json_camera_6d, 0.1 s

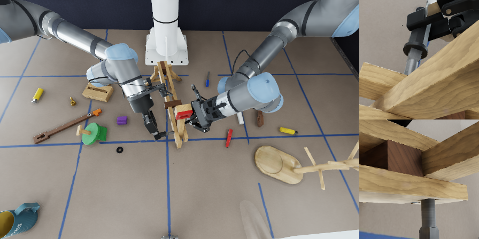R -87 60 576, 33 87 37, 17 33 -93, 19. L 30 11 608, -62 31 72, -38 -92 7, 0. Camera 703, 5 -41 -91
{"right": {"position": [-0.087, 0.060, 0.576], "rotation": [0.929, -0.369, 0.040, 0.173, 0.335, -0.926], "gripper": 0.019}, "left": {"position": [0.030, 0.011, 0.608], "rotation": [-0.686, 0.223, -0.693, -0.376, -0.924, 0.074], "gripper": 0.000}}

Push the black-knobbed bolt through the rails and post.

{"right": {"position": [-0.071, 0.054, 0.580], "rotation": [0.923, -0.383, 0.033, 0.174, 0.339, -0.924], "gripper": 0.000}, "left": {"position": [0.030, 0.011, 0.608], "rotation": [-0.685, 0.221, -0.694, -0.374, -0.924, 0.075], "gripper": 0.000}}
